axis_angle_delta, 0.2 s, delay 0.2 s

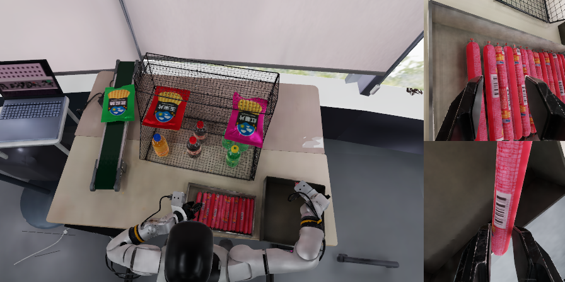R 238 -447 92, 18 -30 -94, 63 -70 34, 16. L 217 19 71, 60 -55 -58, -20 -81 56, 37. Camera -10 -43 1113, 44 1 -90, 5 -100 1

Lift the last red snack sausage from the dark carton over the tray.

right position: 0.0 0.0 0.0; rotation: -0.64 -0.67 0.37 0.1; gripper: 0.0
left position: -0.2 0.6 -0.2; rotation: 0.88 0.47 0.08 2.2; gripper: 0.0
